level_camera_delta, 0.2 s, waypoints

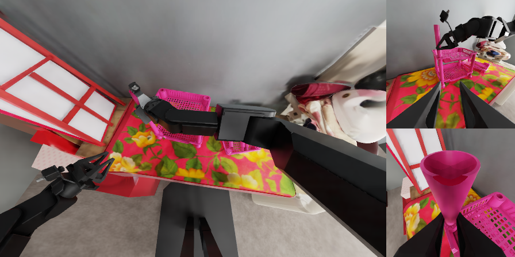R -220 361 319, -68 49 54, 62 0 78, 21. L -310 391 109, 61 5 79, 79 0 -61, 36. Base. Camera 671, 0 86 51, 100 0 0

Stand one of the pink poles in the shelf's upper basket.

R500502500500500500479 L500500500500500500499 B500500500
